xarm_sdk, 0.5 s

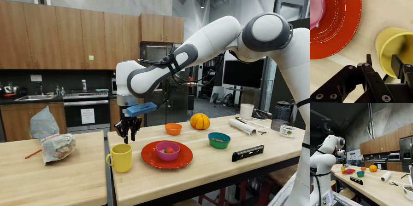R 556 368 124, -1 0 -100, -18 98 0, 37. Camera -28 661 450, 78 -58 -24, -60 -80 0
arm.set_servo_cartesian([555.6, 368.3, 123.6, -180.0, -0.6, -169.5])
arm.set_gripper_position(355)

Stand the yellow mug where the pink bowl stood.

arm.set_servo_cartesian([556.0, 370.9, 73.9, -180.0, -0.2, -169.8])
arm.set_gripper_position(5)
